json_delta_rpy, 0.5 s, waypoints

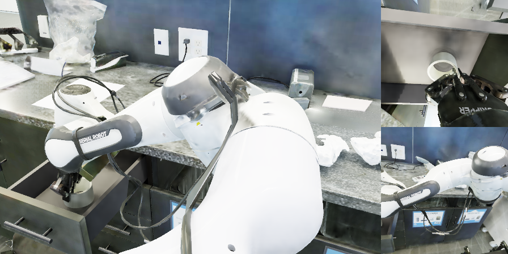R 407 626 -94, -5 22 -97, -99 -12 3, 10. Camera -143 -21 571, 78 38 -49, 43 -90 0

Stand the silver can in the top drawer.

{"arm": {"position": {"x": 7.3, "y": 7.9, "z": -18.0}, "rotation": {"roll": 1.1, "pitch": -1.6, "yaw": -0.1}, "grip": 0.00}}
